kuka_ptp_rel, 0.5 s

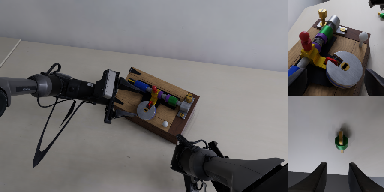R joints 41 110 -46 -45 65 -31, 249 -270 57, 18 -70 -69, 97 25 0, 26. L joints -8 120 -66 91 -60 -27, 394 48 131, 19 -91 -38, -95 -7 -30, 74. Camera 9 -63 697, 59 12 -80, 20 -98 0

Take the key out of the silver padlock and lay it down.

R: PTP_REL {A1 0.72, A2 -0.82, A3 0.38, A4 -0.43, A5 -0.04, A6 0.30}
R: GRIP(25.2)
L: PTP_REL {A1 0.03, A2 -0.13, A3 -0.14, A4 0.16, A5 -0.01, A6 -0.30}
L: GRIP(75.2)
